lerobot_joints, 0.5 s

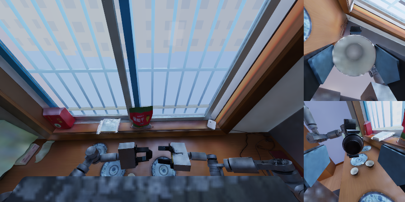R joints 130 -63 -18 76 28 42 -147, 300 -52 255, 7 100 -4, 93 -8 -37, 78. L joints -83 -98 109 -87 -81 66 -15, 303 28 248, 10 -100 -3, 37 1 93, 59. Torso joints 148. Base. Camera 71 2 880, 74 -1 -68, 0 -100 1
{"right_j1.pos": 130.4, "right_j2.pos": -63.5, "right_j3.pos": -18.4, "right_j4.pos": 75.5, "right_j5.pos": 28.5, "right_j6.pos": 41.6, "right_j7.pos": -146.9, "right_grip.pos": 95, "left_j1.pos": -83.3, "left_j2.pos": -98.2, "left_j3.pos": 108.5, "left_j4.pos": -87.0, "left_j5.pos": -81.5, "left_j6.pos": 65.6, "left_j7.pos": -15.2, "left_grip.pos": 72, "t1.pos": 148.0, "forward.pos": 0.0, "left.pos": 0.0, "turn_left.pos": 0.0}

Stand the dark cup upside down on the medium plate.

{"right_j1.pos": 127.5, "right_j2.pos": -72.7, "right_j3.pos": -14.7, "right_j4.pos": 68.3, "right_j5.pos": 26.6, "right_j6.pos": 38.8, "right_j7.pos": -145.5, "right_grip.pos": 93, "left_j1.pos": -83.3, "left_j2.pos": -98.2, "left_j3.pos": 108.5, "left_j4.pos": -87.0, "left_j5.pos": -81.5, "left_j6.pos": 65.6, "left_j7.pos": -15.3, "left_grip.pos": 58, "t1.pos": 148.0, "forward.pos": -0.1, "left.pos": 0.1, "turn_left.pos": 0.0}
